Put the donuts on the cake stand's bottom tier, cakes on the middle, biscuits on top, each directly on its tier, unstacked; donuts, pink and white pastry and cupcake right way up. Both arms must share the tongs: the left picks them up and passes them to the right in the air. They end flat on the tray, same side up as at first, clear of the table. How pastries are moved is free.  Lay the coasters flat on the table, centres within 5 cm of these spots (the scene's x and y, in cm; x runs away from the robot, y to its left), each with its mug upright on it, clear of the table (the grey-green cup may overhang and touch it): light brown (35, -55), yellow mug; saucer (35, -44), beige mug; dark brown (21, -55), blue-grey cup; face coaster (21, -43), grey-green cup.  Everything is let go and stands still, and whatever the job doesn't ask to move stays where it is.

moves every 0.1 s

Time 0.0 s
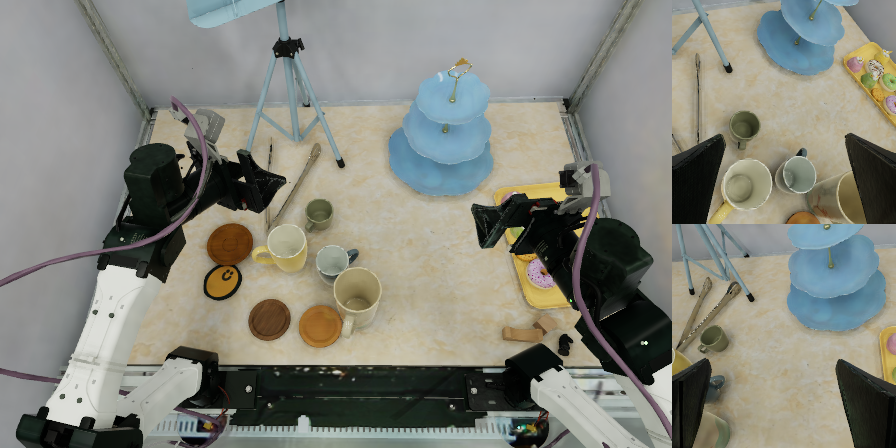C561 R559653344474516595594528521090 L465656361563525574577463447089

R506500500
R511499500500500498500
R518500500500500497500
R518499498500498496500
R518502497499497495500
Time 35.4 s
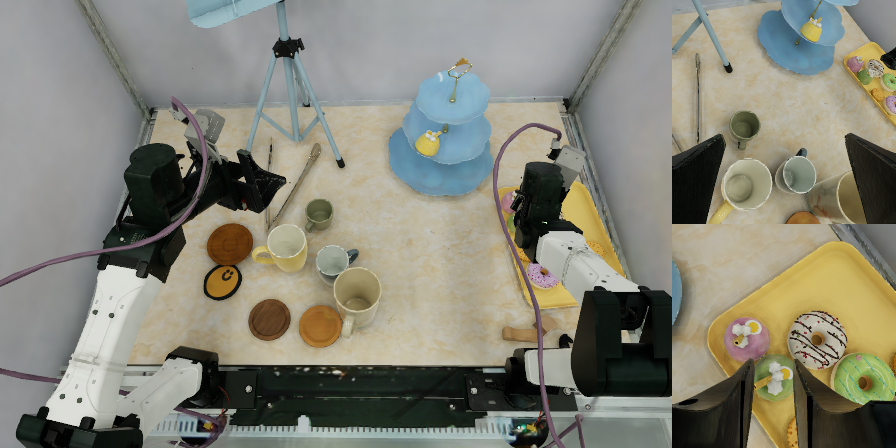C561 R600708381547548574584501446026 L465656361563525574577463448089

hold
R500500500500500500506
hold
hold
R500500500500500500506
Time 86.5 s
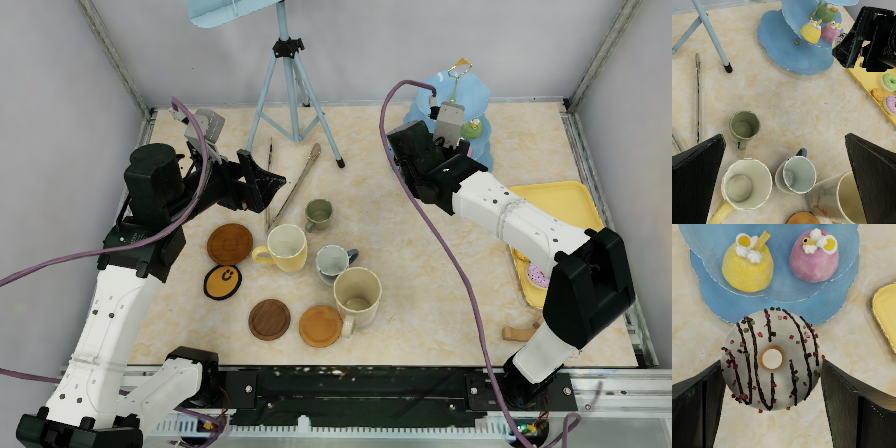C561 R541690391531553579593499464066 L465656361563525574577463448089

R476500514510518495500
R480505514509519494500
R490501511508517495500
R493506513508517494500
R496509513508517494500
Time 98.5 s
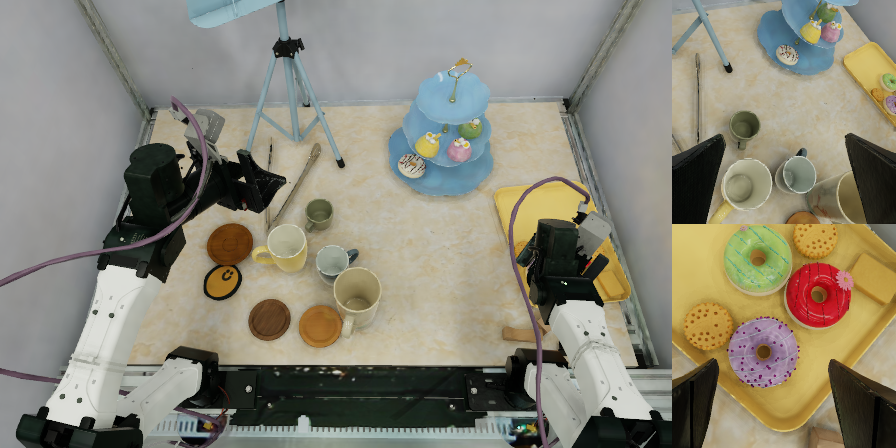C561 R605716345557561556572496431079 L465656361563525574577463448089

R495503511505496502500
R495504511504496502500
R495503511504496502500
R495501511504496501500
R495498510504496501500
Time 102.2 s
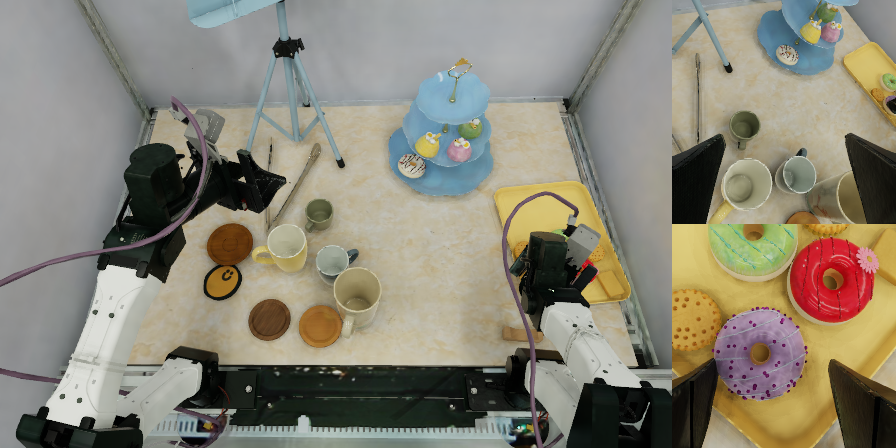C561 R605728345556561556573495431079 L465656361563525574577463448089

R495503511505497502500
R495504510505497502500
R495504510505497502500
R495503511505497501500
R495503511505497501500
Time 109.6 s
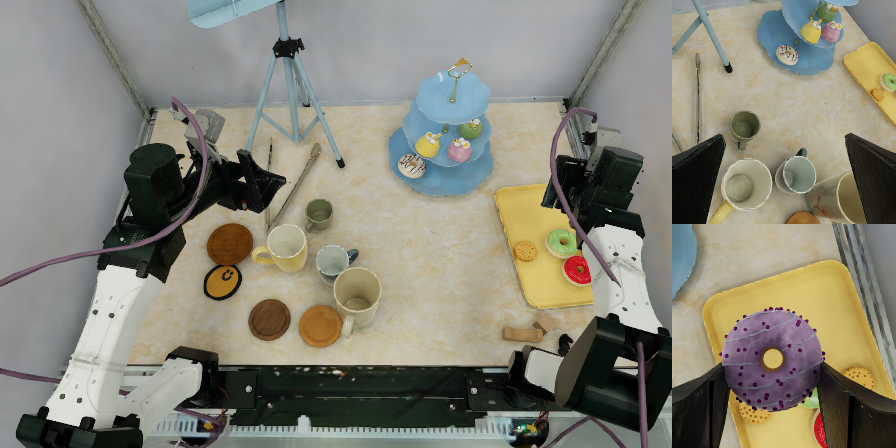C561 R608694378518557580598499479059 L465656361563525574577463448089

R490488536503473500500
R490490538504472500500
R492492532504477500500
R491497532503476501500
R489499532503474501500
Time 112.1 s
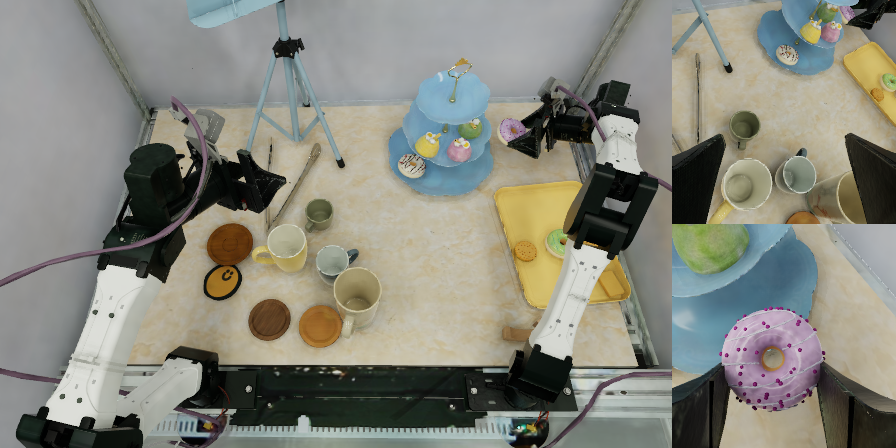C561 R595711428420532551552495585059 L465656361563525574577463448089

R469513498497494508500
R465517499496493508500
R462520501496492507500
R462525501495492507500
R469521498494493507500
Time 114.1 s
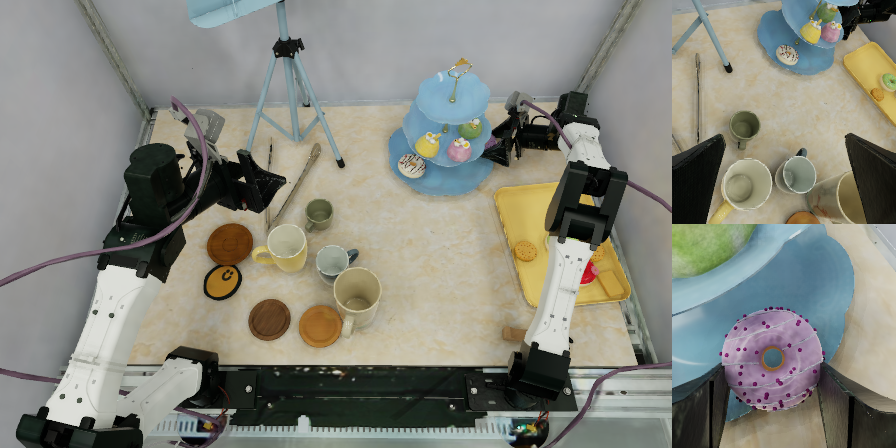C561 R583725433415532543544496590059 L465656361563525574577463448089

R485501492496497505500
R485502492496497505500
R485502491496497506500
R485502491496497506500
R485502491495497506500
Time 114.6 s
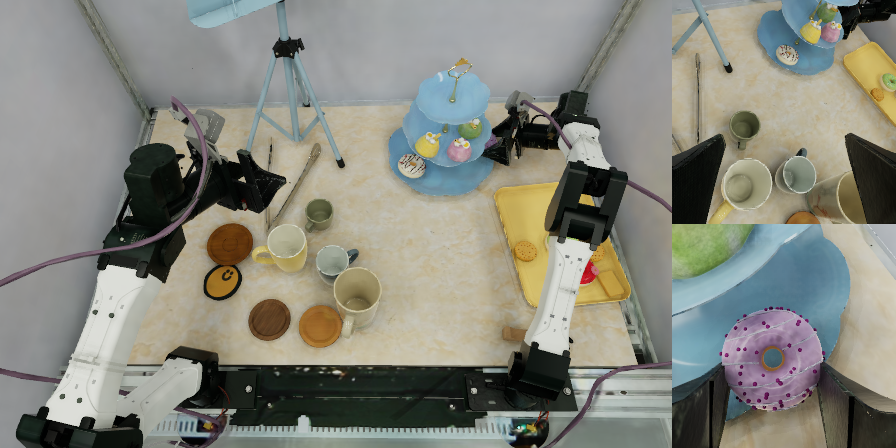C561 R583725433416532543544495590059 L465656361563525574577463448089

R484503490495497506500
R484503489494497506500
R484503489494497506500
R484503489494497506500
R484503489494497506500
R484503489494497506500
R484503489494497506500
R484503489494497506500
R485503489494497506500
R488502491495497505500
R494500493496498504500
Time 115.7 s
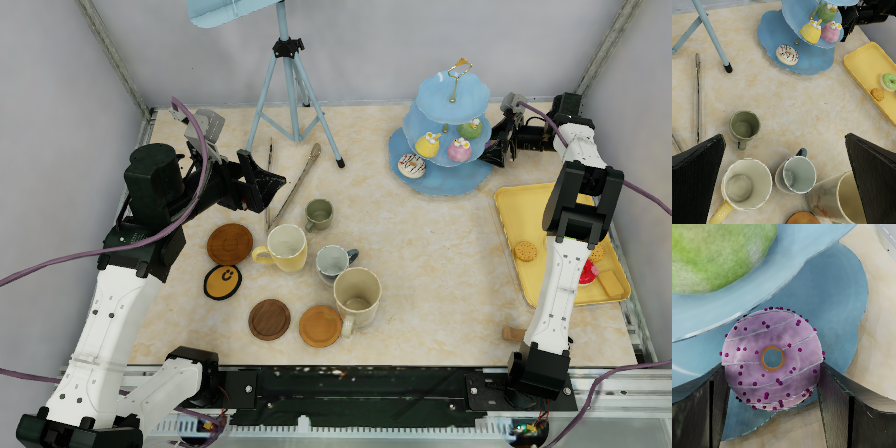C561 R580726432414531540542499591059 L465656361563525574577463448089

R498499495498499503500
R499499498
R500498499
hold
R500499499500500501514
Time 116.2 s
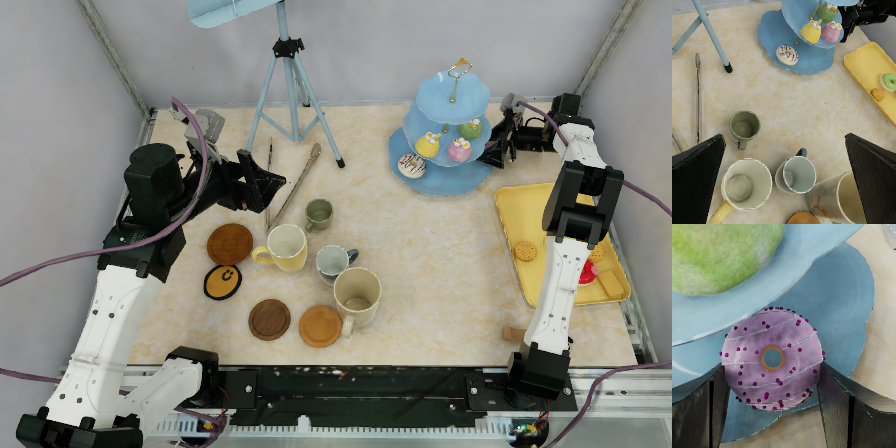C561 R579726431413530540542501591060 L465656361563525574577463448089

R500499499500500501514
R500499499500500501511
hold
R500498500
R500497500
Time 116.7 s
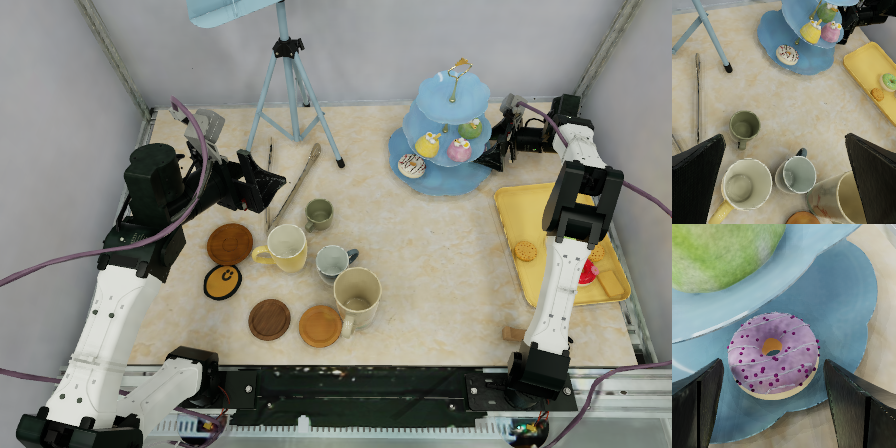C561 R579727431413530539542501591072 L465656361563525574577463448089

R504489498
R508481497501501502500
R513474495501502502500
R516467495502503501500
R526457491503506501500
R535447488503508501500
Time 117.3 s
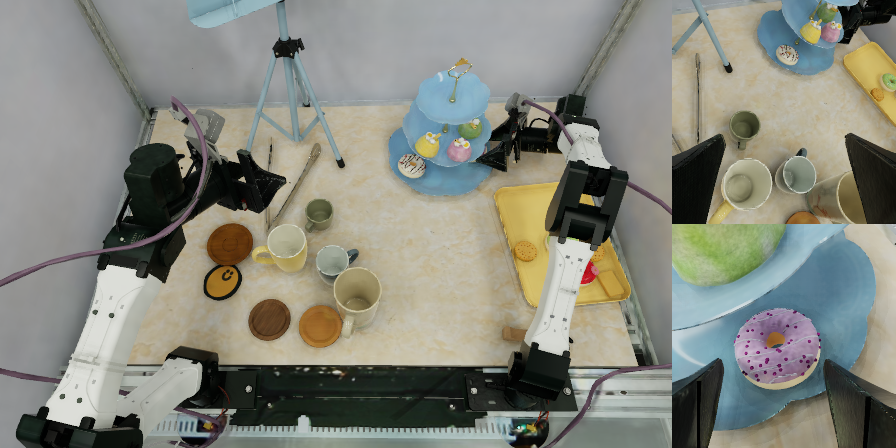C561 R582724429414530541544504590072 L465656361563525574577463448089

R540442484503509501500
R542442484504508500500
R536451478501510499500
R530459474499511498500
R525462473498514496500
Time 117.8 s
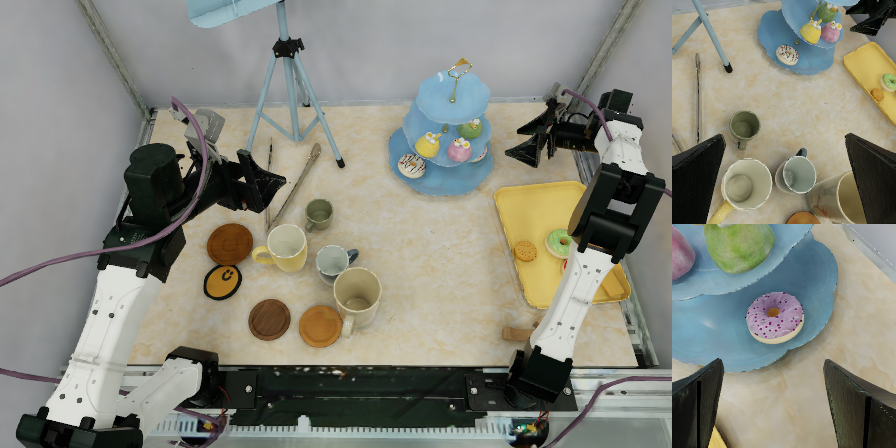C561 R595709421419529550554506584072 L465656361563525574577463448089

R526460478500517493500
R530461479499522490500
R534463479499526489500
R537466479498529489500
R538468479498531490500
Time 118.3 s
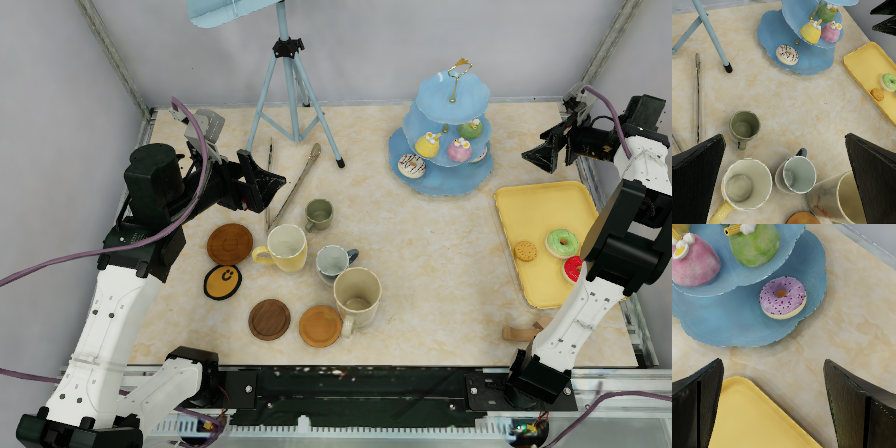C561 R601697409433536565572506570072 L465656361563525574577463448089

R536471478498532491500
R535475476499533493500
R532478474501533494500
R531480473502534495500
R531482473504534495500
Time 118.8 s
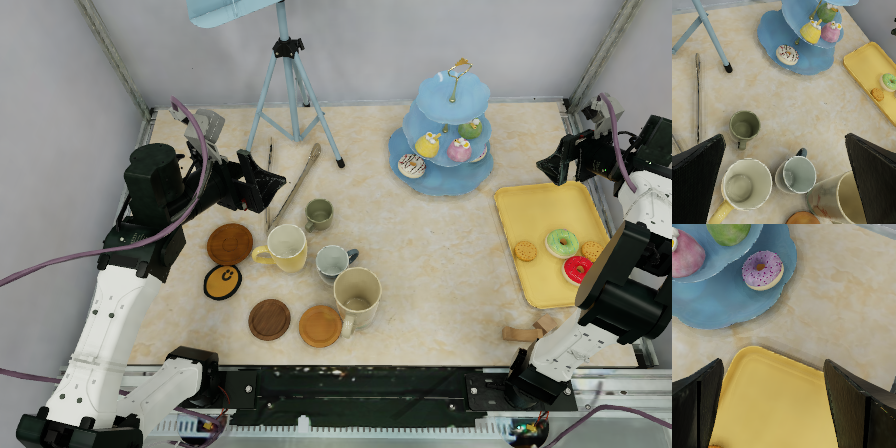C561 R606692396459541581590506543072 L465656361563525574577463448089

R530483473506535496500
R532486472507535495500
R533488471507536495500
R536490471507536495505
R537493470507536495505
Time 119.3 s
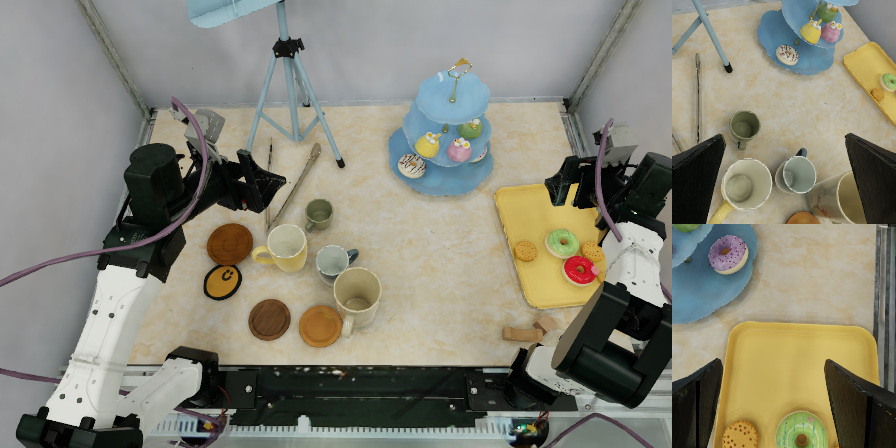C561 R608692383485540591599505514073 L465656361563525574577463448089

R538499467505536495500
R538503464503536495500
R534499475503528495500
R533500473501528495500
R533503470499528496500
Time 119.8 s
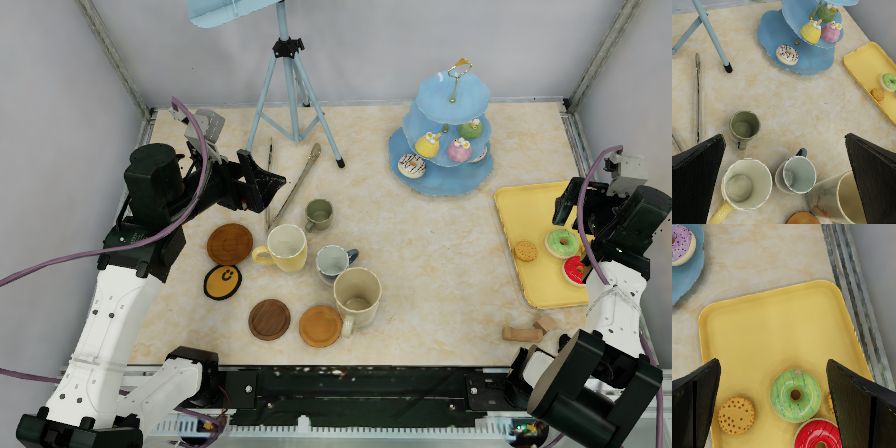C561 R614695370515540591598504483076 L465656361563525574577463448089

R528504474498524496500
R527506471496524498500
R526509469494524499500
R524516465493525500500
R523518464492524500500
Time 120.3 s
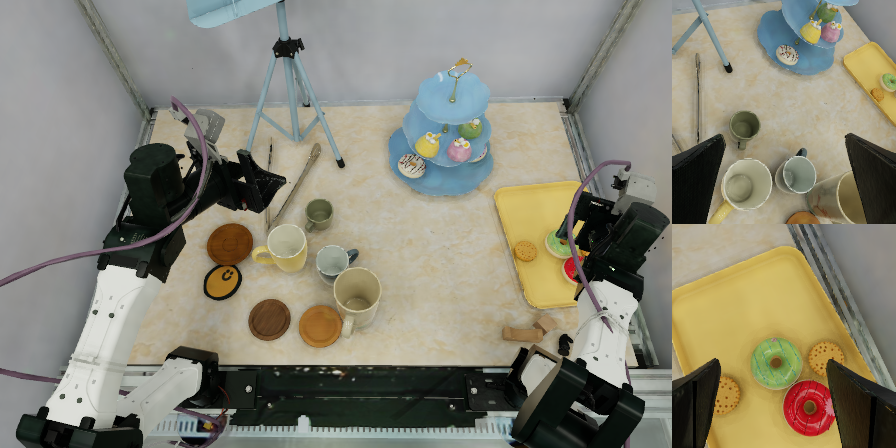C561 R618699360532544584593503463076 L465656361563525574577463448089

R522518468493522500500
R522518471494520500500
R520519474495518499500
R518520477496517499500
R517518483497514498500
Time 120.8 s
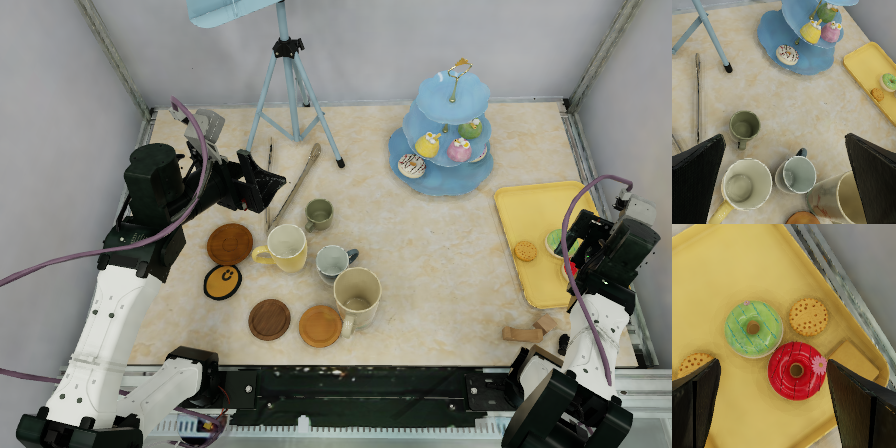C561 R620708352541552575587503450076 L465656361563525574577463448089

R517517487498512497500
R518508492500510496500
R518505496502509494500
R519502498503509494500
R518500499503508494500
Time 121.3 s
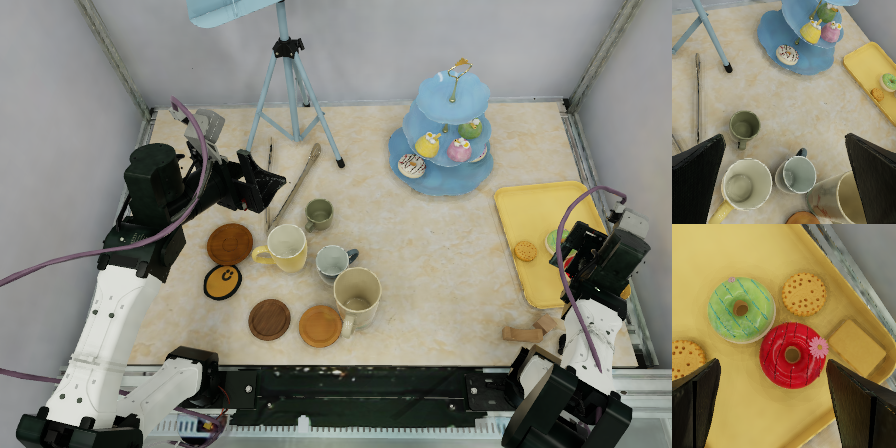C561 R620716349543555572585503447076 L465656361563525574577463448089

R518499499502508494500
R518497500502507494500
R517498500502507494500
R516500499502507494500
R516501499502507494500
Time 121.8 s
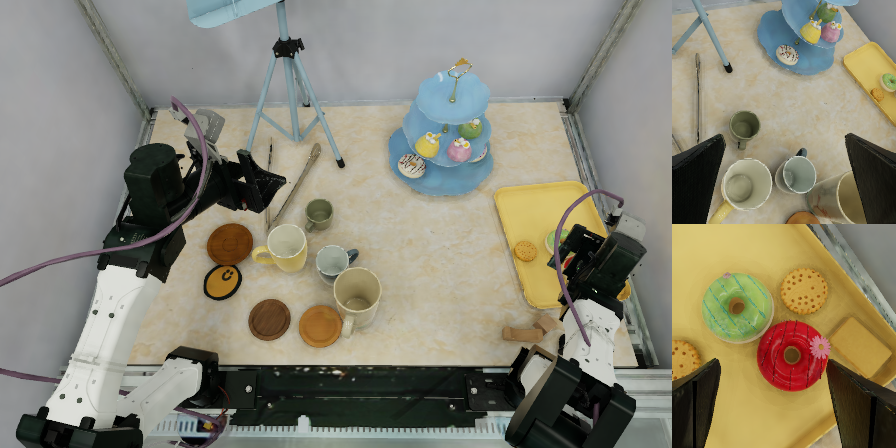C561 R620718349543555572585503447076 L465656361563525574577463448089

R516500499502507494500
R516497500502507494500
R517493500503507494500
R516491500503507494500
R516492499502507494500
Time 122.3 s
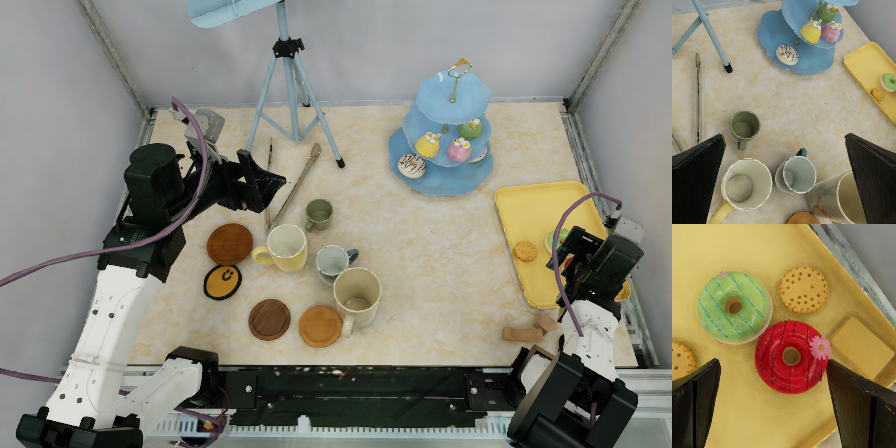C561 R620720349544554572584503446076 L465656361563525574577463448089

R515493498502507495500
R515493498501507495500
R515493498501506495500
R515493498501506495500
R515493498501506495500
R515493498501506495500
R515493498501506495500
R514493499501506495500
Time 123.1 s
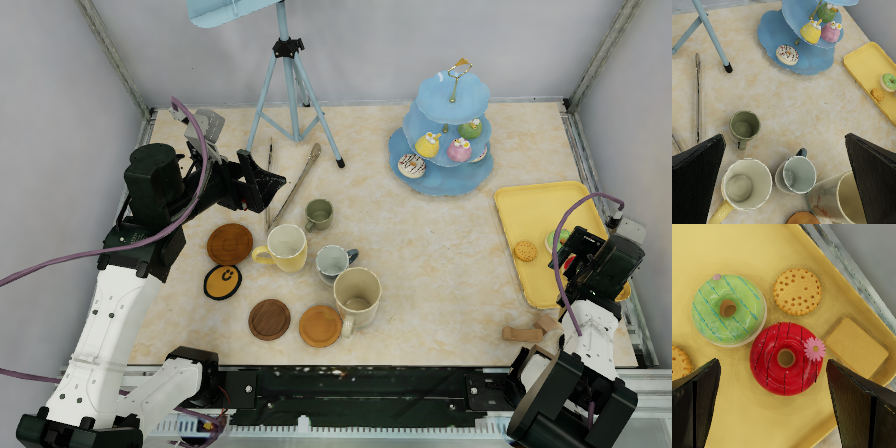C561 R622720349546553571583502444076 L465656361563525574577463448089

R510494500501504495500
R507495500501503497500
R504496501501502498500
R503497500
R502497501
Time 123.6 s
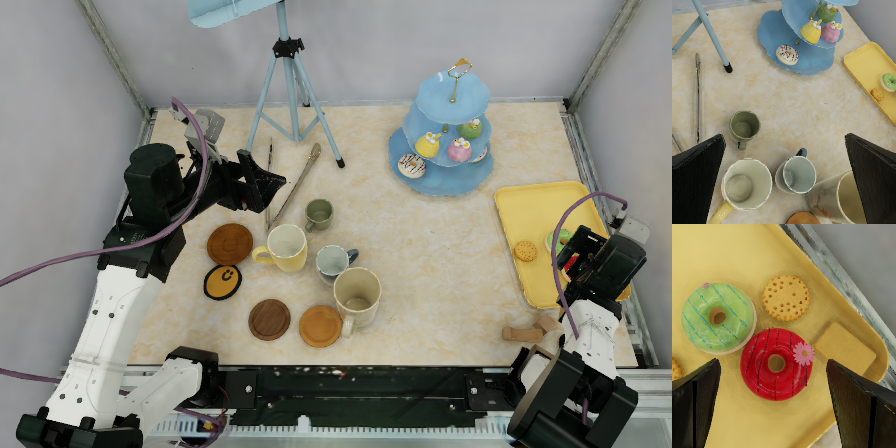C561 R624719349549552570581500442076 L465656361563525574577463448089

R502497501
R502497501
R501497501
R501497501
R501497501
R501497501
R501497501
R501497501
R501500501
R501502501501502499500
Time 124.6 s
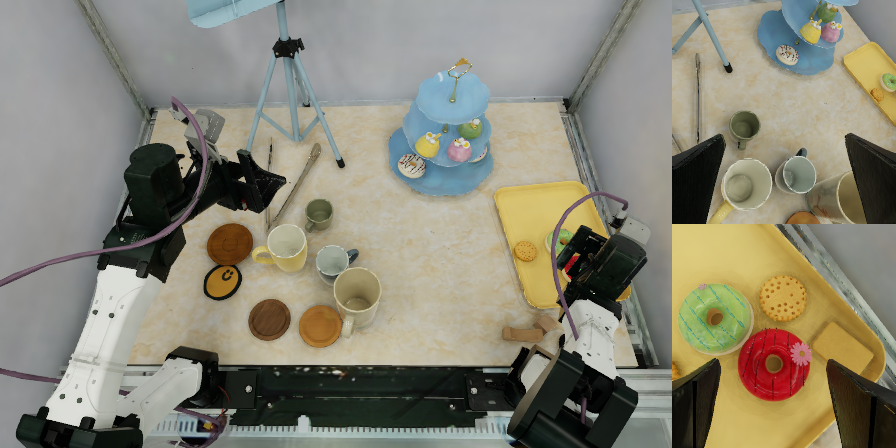C561 R624718349551551569581500441076 L465656361563525574577463448089

R501505501501503499500
R500510500500505500500
R498514500499504501500
R498515500499504501500
R499516499500504500500
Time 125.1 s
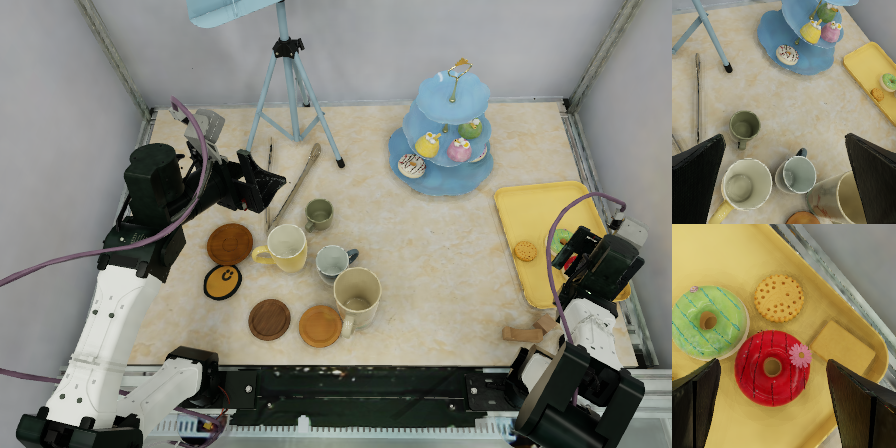C561 R625721349554551567578499437076 L465656361563525574577463448089

R499517499500503500500
R499518500
R500515501
R499509502
R499507502
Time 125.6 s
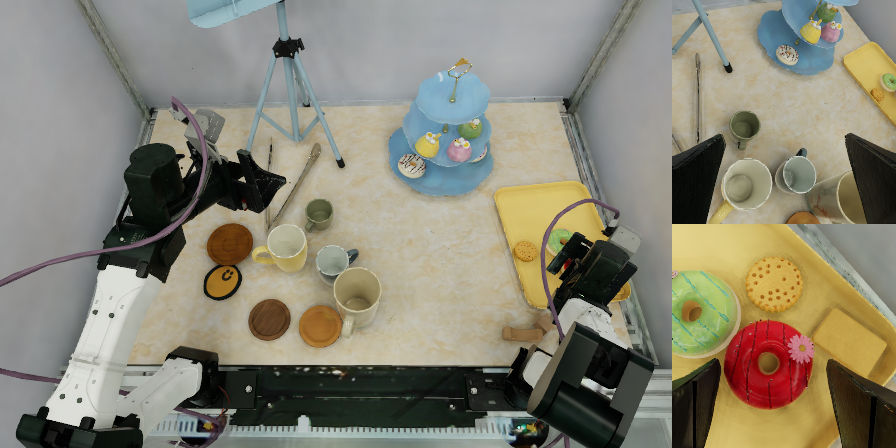C561 R625727348555552565576499436076 L465656361563525574577463448089

R499507502
R498509501
R497511500
R497510500
R498509501
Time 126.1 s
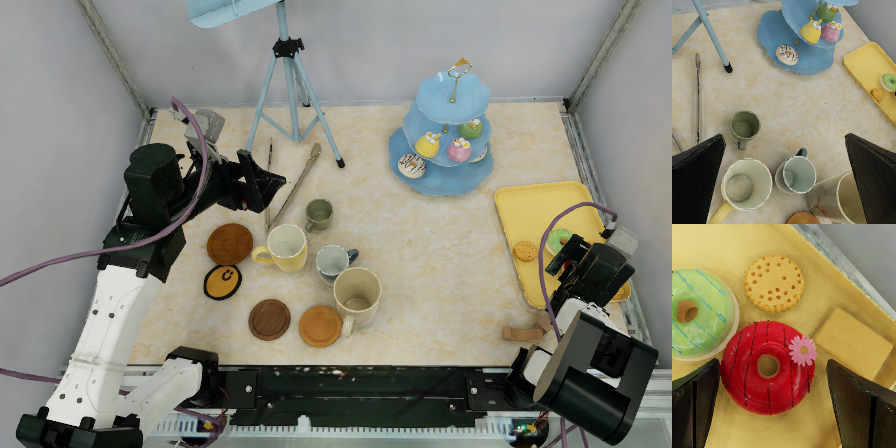C561 R625730349556551565576499435076 L465656361563525574577463448089

R497507500
R497504501
R497502501501499500495
R497502500500499500495
R497504499500499501492
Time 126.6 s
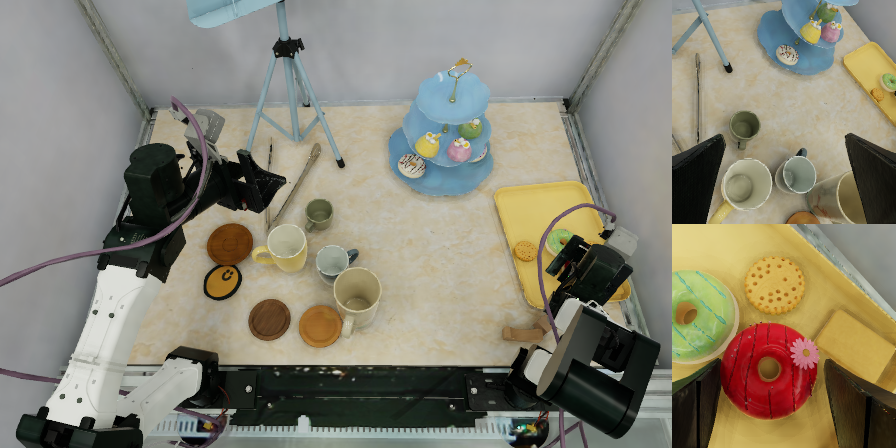C561 R625730349556550566576499435072 L465656361563525574577463448089

R496505498499499501492
R496505498499499501492
R496505498499499501492
R496505498499499501492
R496505498499499501492
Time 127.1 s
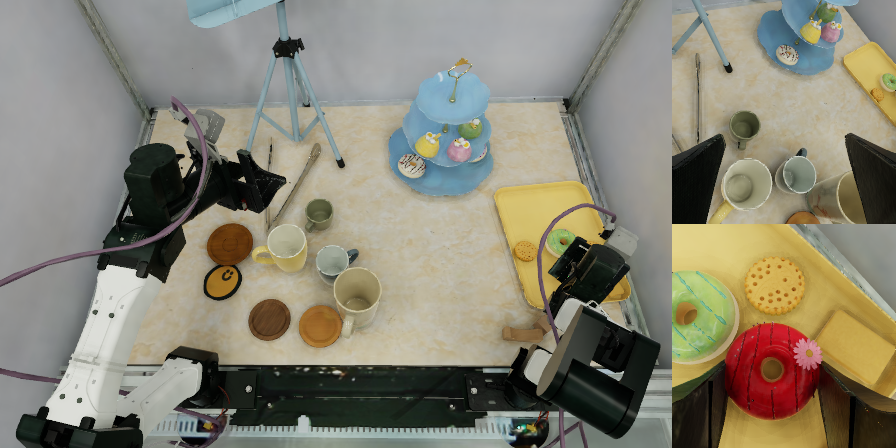C561 R625730349556550566576499435060 L465656361563525574577463448089

R496505498499499501492
R496505498499499501492
R496505499499499501495
R497504499499500501506
R497504499
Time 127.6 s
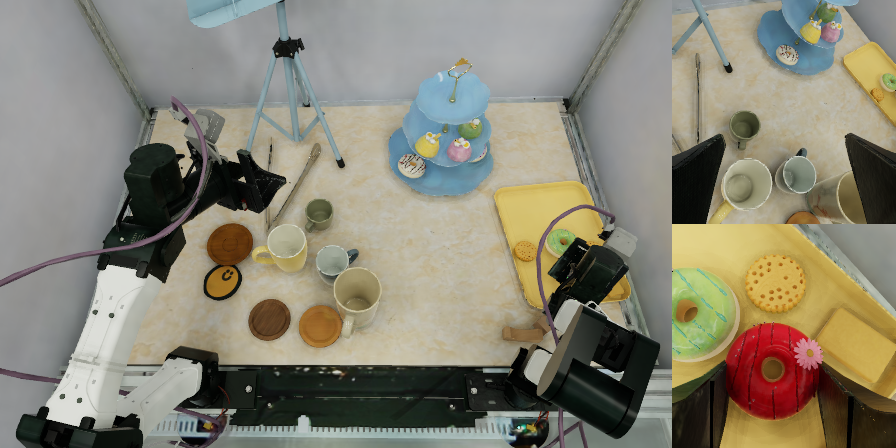C561 R625730349556550566577499436059 L465656361563525574577463448089

R497504499
R498503499
R498503499
R499503499
R499503499
R498503499
R498503499
R499503499
R499503499
R499503499
R499503499
R499503499
R499503499
R499503499
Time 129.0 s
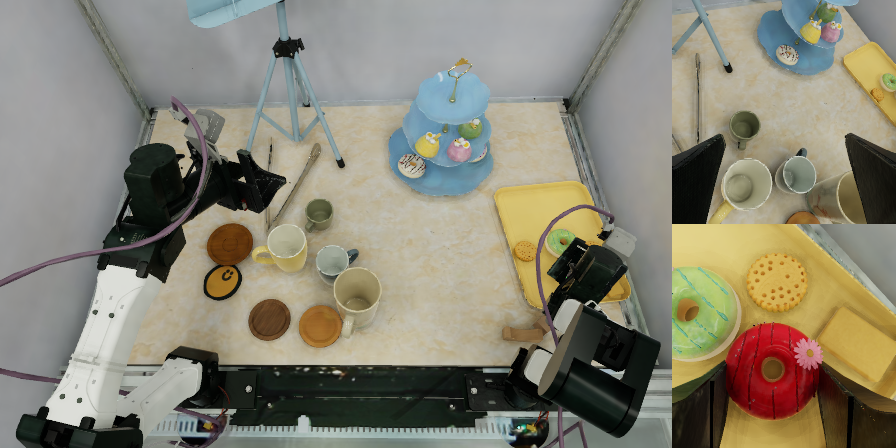C561 R625730349556550566576499435059 L465656361563525574577463448089

R499502499
R499502499
R499502498
R499502498
R499502498
R499502499
R499502499
R499502499
R499502498
R499502498
R499496499
R499489499
R499476499
R500465500
R501452507500497500500
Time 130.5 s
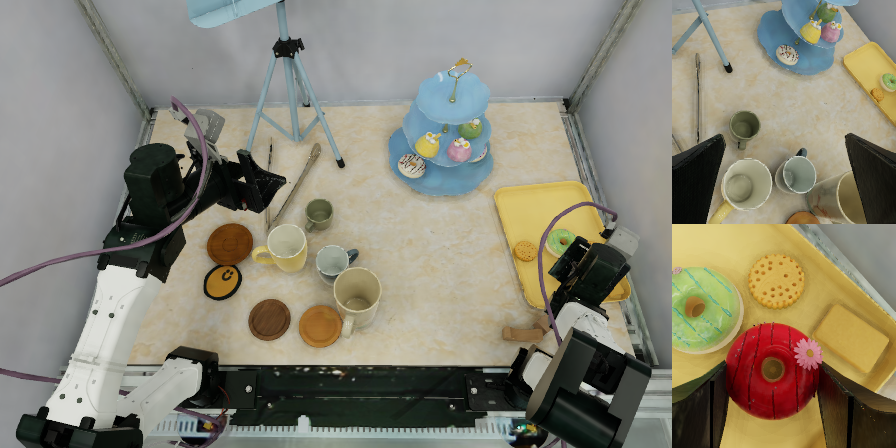C561 R624725348556550566576499435059 L465656361563525574577463448089

R499447511500495500500
R492455519499487500500
R486463527499480500500
R480472535499474500500
R478474541500470499500
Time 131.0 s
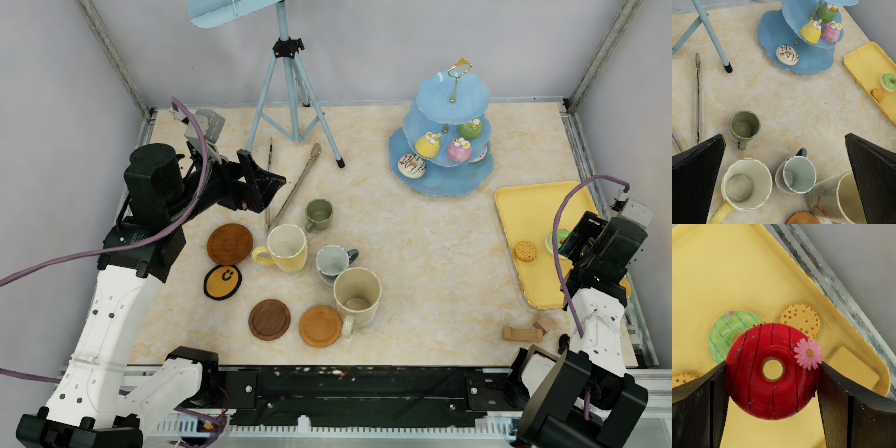C561 R622711356546550573584501446059 L465656361563525574577463448089

R476475544502469498500
R474474545504468497500
R471476546506467496500
R470477546507467496500
R469477547509467496500
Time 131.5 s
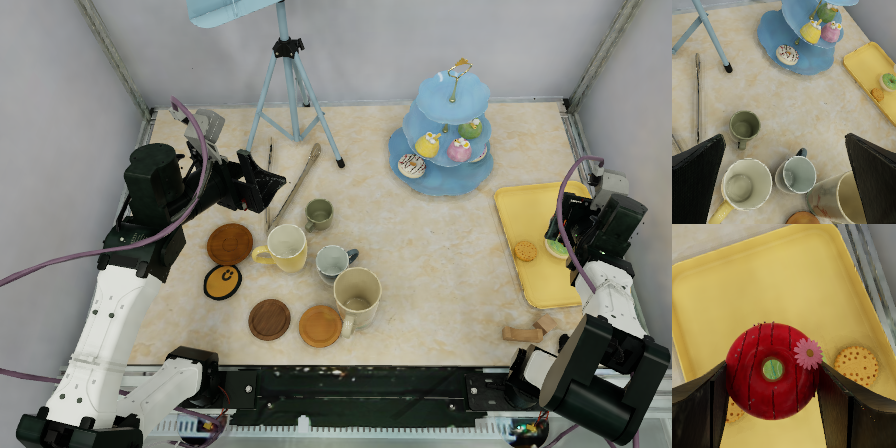C561 R613711369518553583597503476059 L465656361563525574577463448089

R469475549510467496500
R467472550512467496500
R466470550512467496500
R467471546513467496500
R469473542512467497500
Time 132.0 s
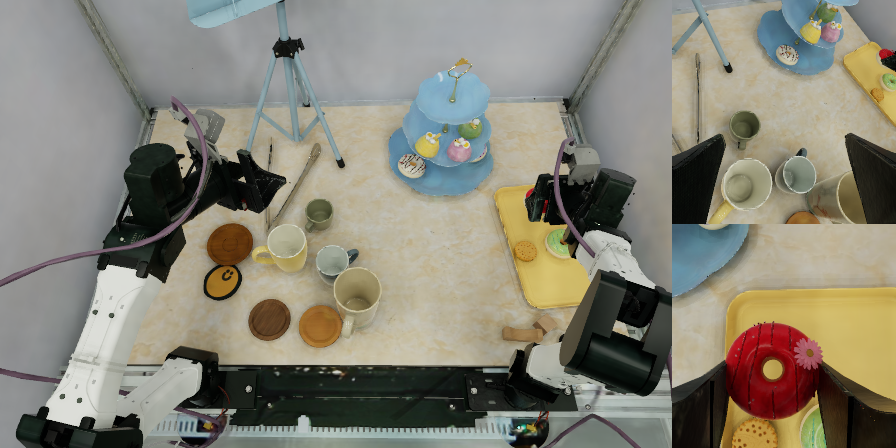C561 R602710384489550586599505510059 L465656361563525574577463448089

R472477537512467497500
R473479534511466498500
R472481530511466499500
R472483528510465500500
R470487524509466500500
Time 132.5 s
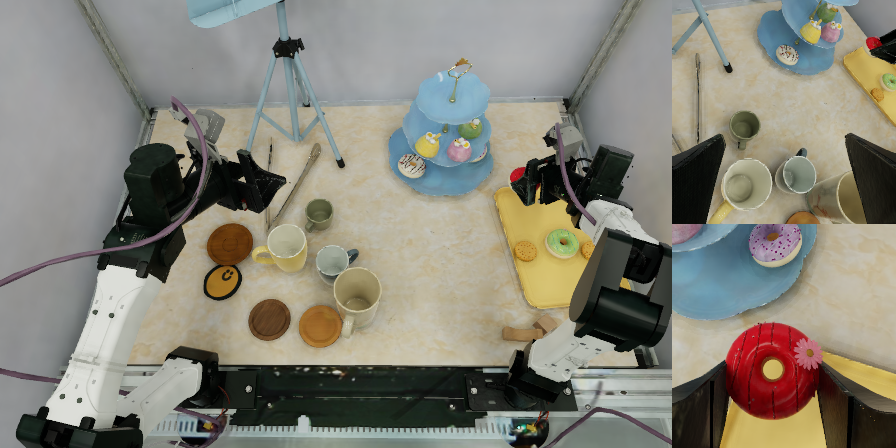C561 R595708396461544581591504542059 L465656361563525574577463448089

R470489522508467501500
R470492518507471501500
R472493516506473502500
R472496515506478502500
R472499515505480502500
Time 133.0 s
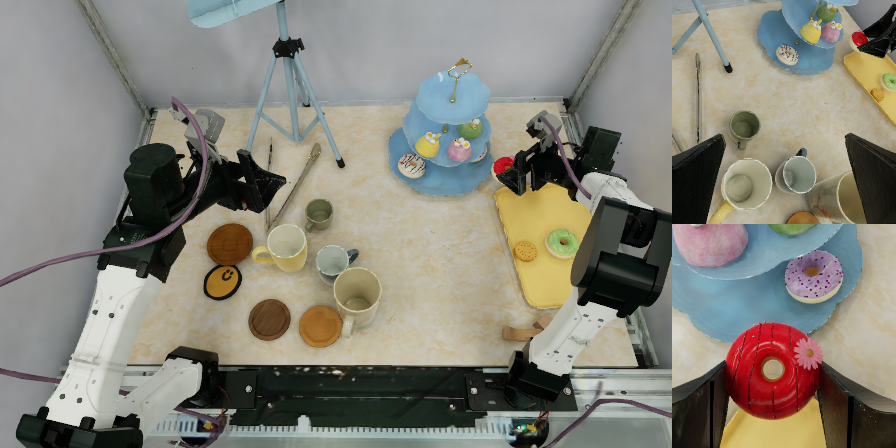C561 R587711403440541568576503565059 L465656361563525574577463448089

R475499512505485502500
R479497510505489502500
R483495509505492501500
R484494512506493501500
R482500516505492500500
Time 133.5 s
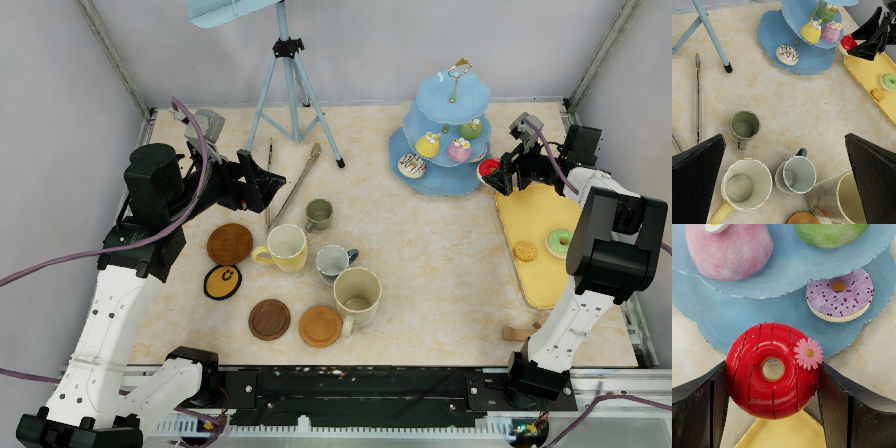C561 R581715405435542563571504571059 L465656361563525574577463448089

R480506519504492499500
R482507520504493498500
R484505519504494498500
R491498516505495498500
R495496516506496498500
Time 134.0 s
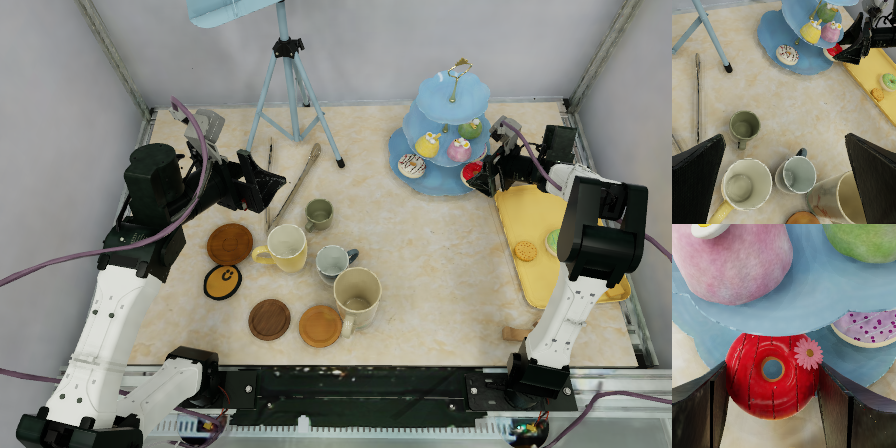C561 R573723409431544557566507575059 L465656361563525574577463448089

R497496515506496497500
R497495513506496497500
R496496513505496498500
R496496511505496498500
R497497511505496498500
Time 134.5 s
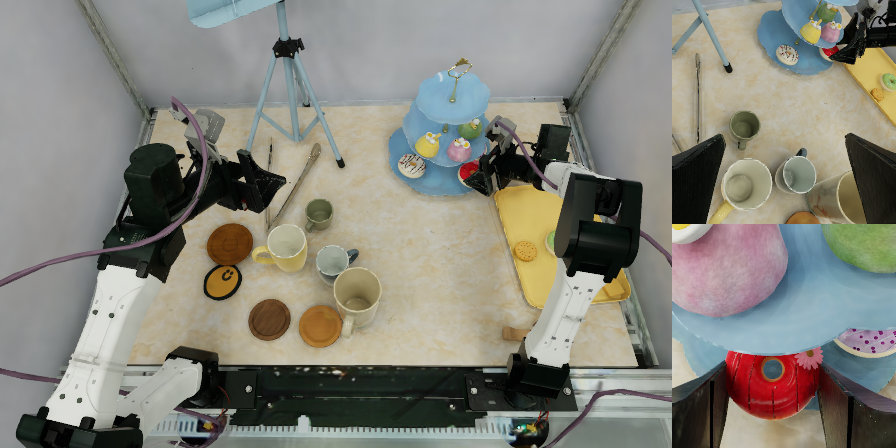C561 R572725411431545556565505576059 L465656361563525574577463448089

R496499510504496498500
R496499510504496498500
R497500509504497498500
R498499508504497498500
R500498507503498498500
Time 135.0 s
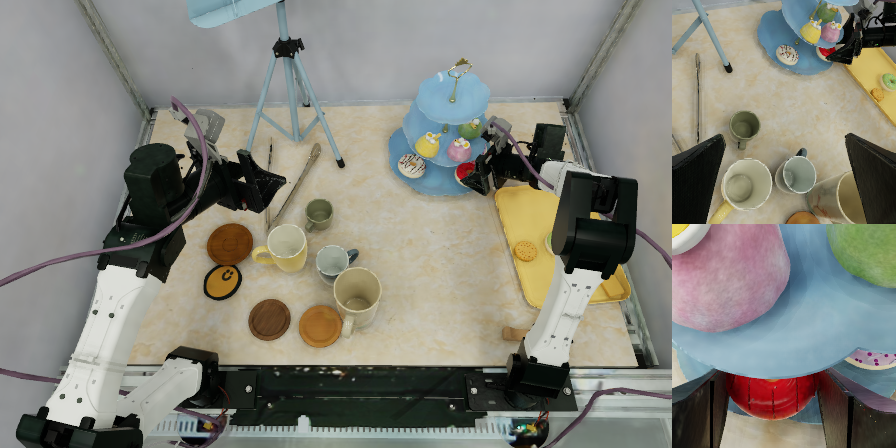C561 R571726412430545556564504577059 L465656361563525574577463448089

R500497506503498499500
R501497505503498499500
R501497505502498499500
R501497505502498499500
R501497505502498499500
R501497505502498499500
R501497504502498499500
R500497503
R500496502
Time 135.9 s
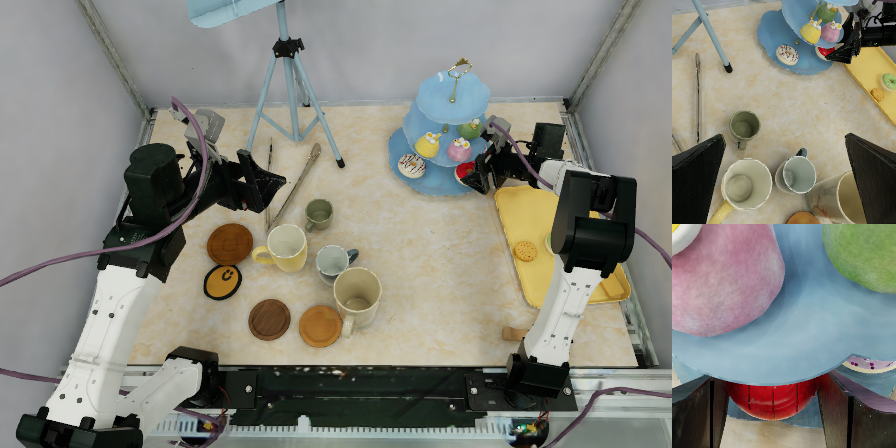C561 R571727413430545556563502577059 L465656361563525574577463448089

R500496502
R500496502
R500496502
R500496502
R500497502
R500497501
R500497502
R500497502
R500497501
R500497501
R500496501
R500496501
R500496501
R500497501
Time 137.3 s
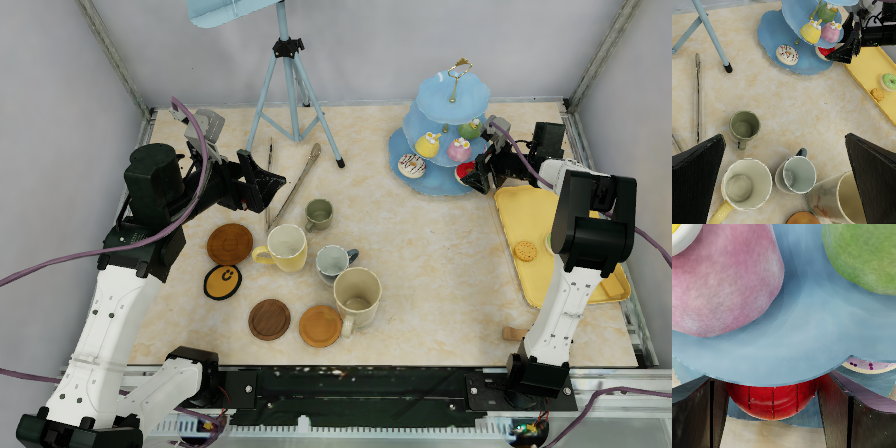C561 R571727413430545555563502578059 L465656361563525574577463448089

R500497501501499500514
R500496501501499500514
R500496501501499500511
R500496502
R500496502
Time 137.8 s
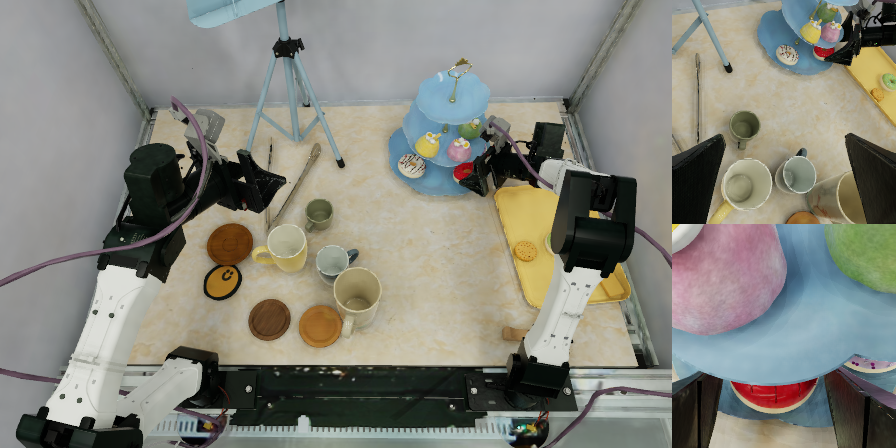C561 R571727413430545555563502578071 L465656361563525574577463448089

R500496502
R503488500502500501500
R506481497503501502500
R510473494503502503500
R511466492504502503500
R519457485505504504500
R524452478506506506500
R529451469504507507500
R532450465503507507500
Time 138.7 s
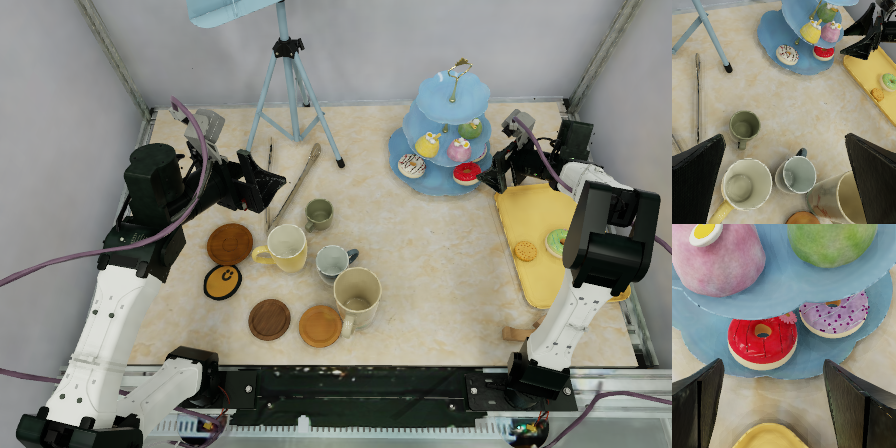C561 R581715409435542563569498572071 L465656361563525574577463448089

R527457469502512505500
R520466471500517505500
R512479474499521505500
R513484481499525503500
R519484486501528502500
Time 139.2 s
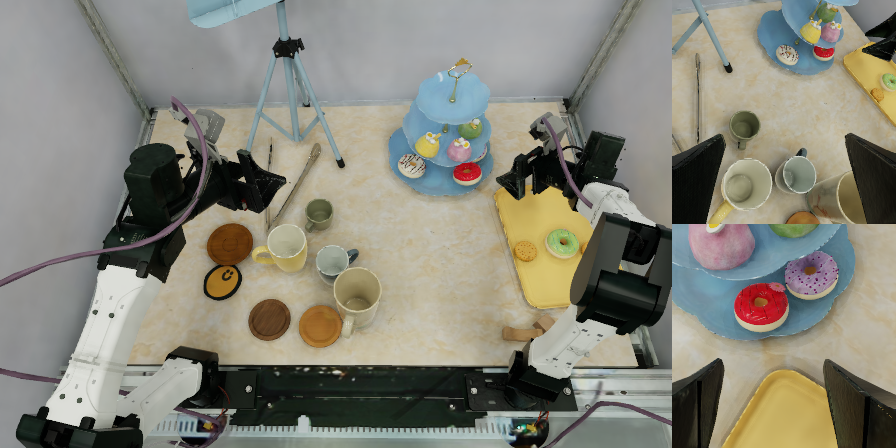C561 R588706398448541575583501556071 L465656361563525574577463448089

R522482487503529501500
R526481486504530501500
R527481484505531501500
R529483482506531501500
R532484480507531501500
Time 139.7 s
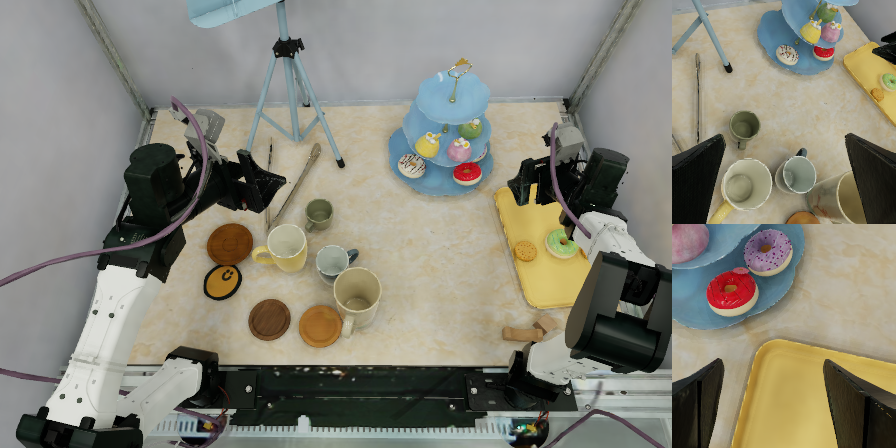C561 R595703391475541588596501527071 L465656361563525574577463448089

R534486477508531501500
R537487475508532501500
R538489473509532500505
R538489472510532500505
R538491471510532499500
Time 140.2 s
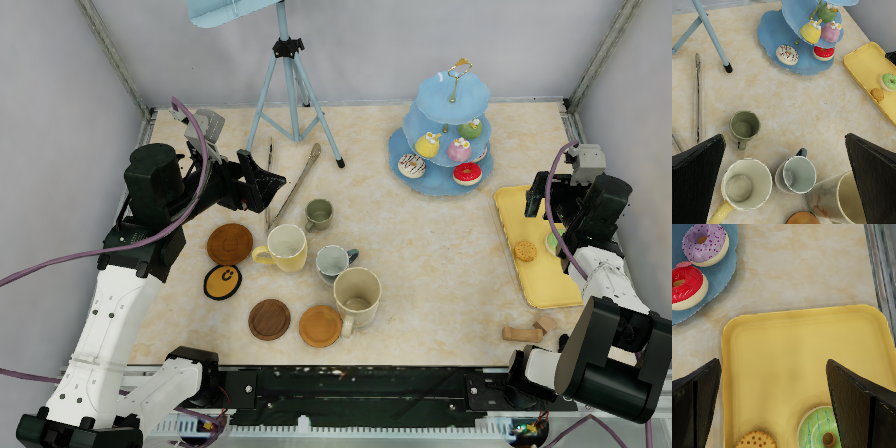C561 R604703381506537593600499494076 L465656361563525574577463448089

R539491470510532499500
R537492471509532499500
R536493472507532499500
R530495476505530500500
R525497480502529501500
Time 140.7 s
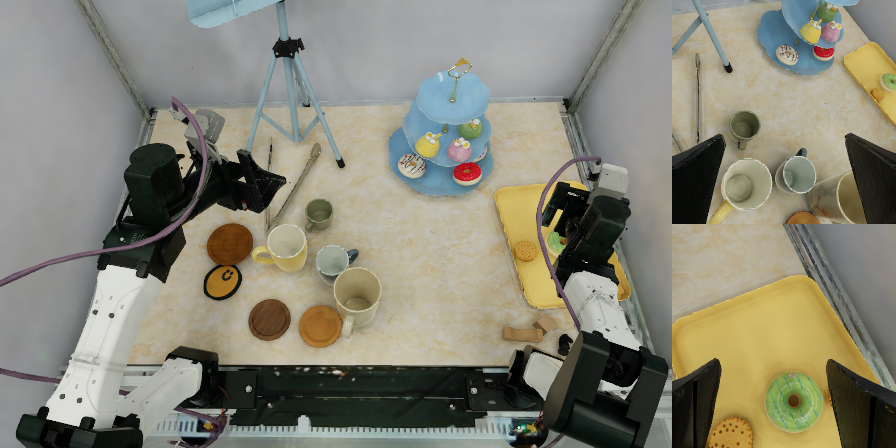C561 R615702371537533587592498461076 L465656361563525574577463448089

R518501484500525502500
R512506486498522504500
R511505489498519504500
R510503491498517504500
R509502495499515503500
